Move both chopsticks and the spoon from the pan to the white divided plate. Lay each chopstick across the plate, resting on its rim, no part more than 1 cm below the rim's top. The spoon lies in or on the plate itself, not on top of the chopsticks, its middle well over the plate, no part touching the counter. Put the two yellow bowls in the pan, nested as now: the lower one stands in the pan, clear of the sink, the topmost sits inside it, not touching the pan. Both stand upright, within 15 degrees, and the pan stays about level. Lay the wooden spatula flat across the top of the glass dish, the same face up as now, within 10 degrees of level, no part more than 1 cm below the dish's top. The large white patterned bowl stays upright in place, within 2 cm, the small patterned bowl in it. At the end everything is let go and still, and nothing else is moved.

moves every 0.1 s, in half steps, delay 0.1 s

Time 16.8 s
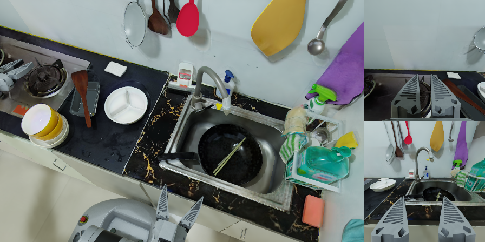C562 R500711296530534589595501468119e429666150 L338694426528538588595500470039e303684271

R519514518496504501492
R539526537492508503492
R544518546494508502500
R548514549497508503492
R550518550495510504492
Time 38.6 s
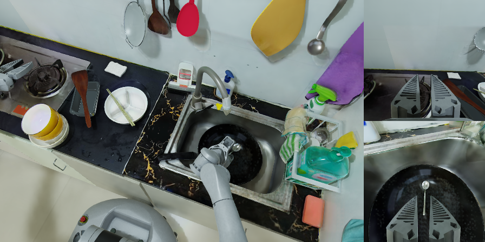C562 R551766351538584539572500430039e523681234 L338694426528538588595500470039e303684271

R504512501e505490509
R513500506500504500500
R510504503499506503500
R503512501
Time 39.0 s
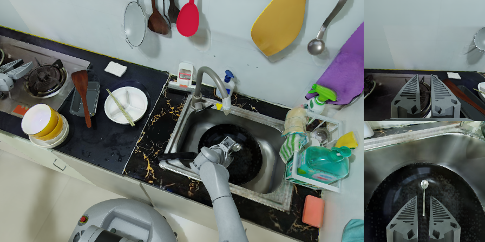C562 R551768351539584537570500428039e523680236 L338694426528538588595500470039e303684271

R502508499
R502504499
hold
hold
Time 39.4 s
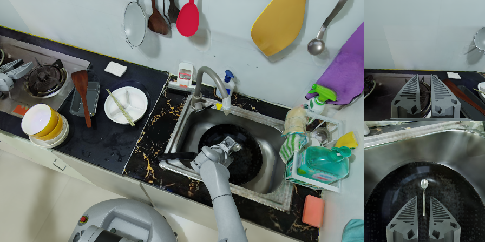C562 R552770351538585536569500427039e522681238 L338694426528538588595500470039e303684271

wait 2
R506516506
R513528512
R516536515500502500495
R518540519500502500495
R515536518500502500492
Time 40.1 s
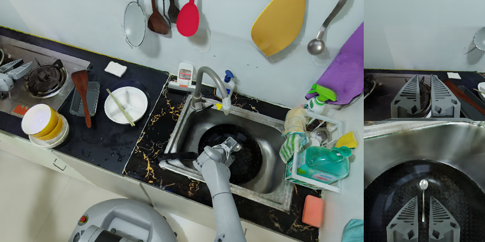C562 R555776353539585536568500427035e520682241 L338694426528538588595500470039e303684271

R512528515500500500492
R508518510500500500492
R506512504500500500492
R501504504500500500492
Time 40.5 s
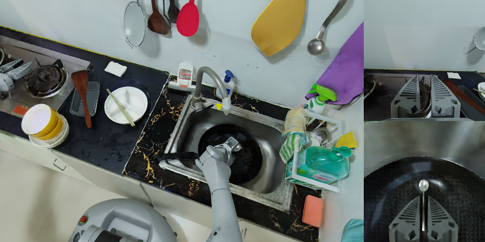C562 R557781356539585536568500426022e517684244 L338694426528538588595500470039e303684271

R500502500500500500492
R500500500500500500493
R500500500497500499495
R500500500497500499495
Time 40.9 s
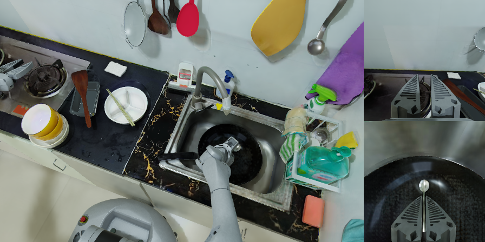C562 R557781356539585536568500426008e517684245 L338694426528538588595500470039e303684271

R500500500500500500495
R501500497500500500495
R501500497500500500495
R499502498500500500495
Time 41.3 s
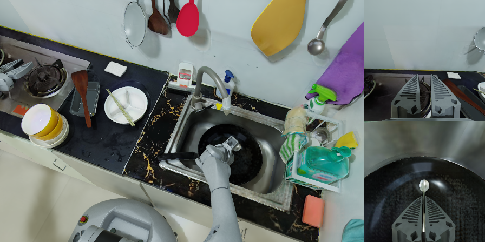C562 R557781356539585536568500426005e517683245 L338694426528538588595500470039e303684271

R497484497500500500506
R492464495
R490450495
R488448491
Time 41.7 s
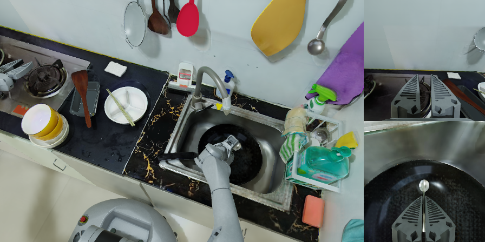C562 R556776356539585536568500426005e518682244 L338694426528538588595500470039e303684271

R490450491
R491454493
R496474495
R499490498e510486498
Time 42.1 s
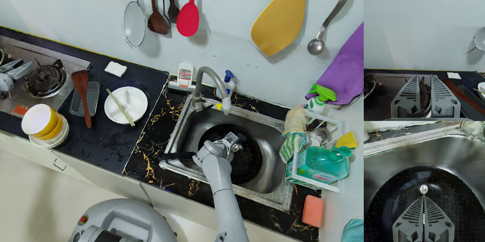C562 R554767355539585536568500426000e522680241 L338694426528538588595500470039e303684271

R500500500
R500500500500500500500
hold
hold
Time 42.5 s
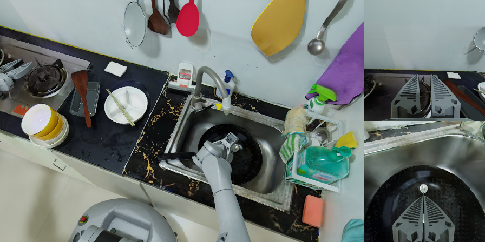C562 R554768354539585535568499427000e523679241 L338694426528538588595500470039e303684271

hold
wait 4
R501516502500500500512
R501534502500500500512
R501550504502500499519
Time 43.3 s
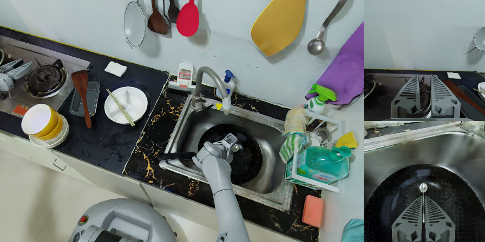C562 R554769354539585535568499427008e522679241 L338694426528538588595500470039e303684271

R501558502500500500514
R504554501498500501507
R509542507
R506528506
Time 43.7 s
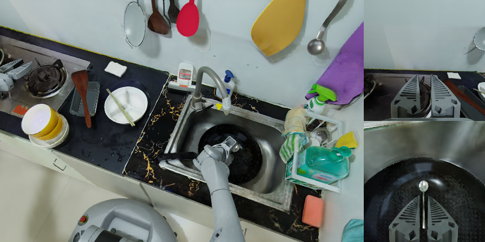C562 R555779355539585535568499426023e519682243 L338694426528538588595500470039e303684271

R505514507
R502504506502500499495
R501500504502500499495
R501502502500498500490
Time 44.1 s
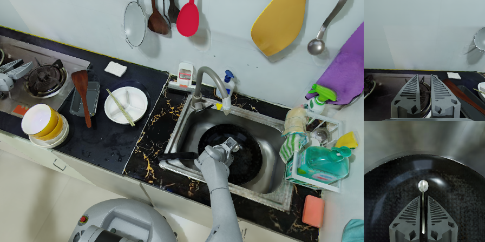C562 R556782356539585535568500426020e517683245 L338694426528538588595500470039e303684271

R499504498500498500491
R501502497500500500493
R502502499500500500495
R499502498500500500495
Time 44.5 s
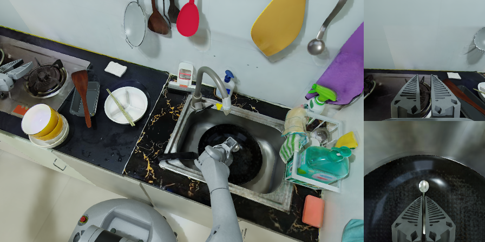C562 R556781356539585536568500427006e517683245 L338694426528538588595500470039e303684271

R499502498500500500495
R499502498500500500495
R499502498498500501495
R495484498498500501505
R492464495
R491444499
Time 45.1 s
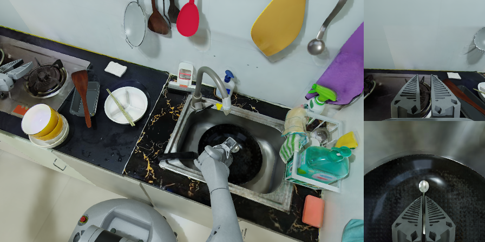C562 R555780355539585535568499427005e518683244 L338694426528538588595500470039e303684271

R493440498
R493442498
R494444500
R497464503
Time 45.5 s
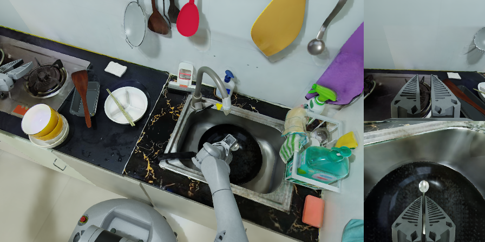C562 R553770353539585535568499427005e521680242 L338694426528538588595500470039e303684271

R500482506e510486498
R502490506e509488501
R503486509
R501490508
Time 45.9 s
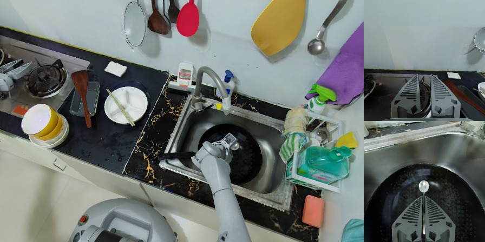C562 R553768353539585535568499427005e523678241 L338694426528538588595500470039e303684271

R500494506
R499494504
hold
hold
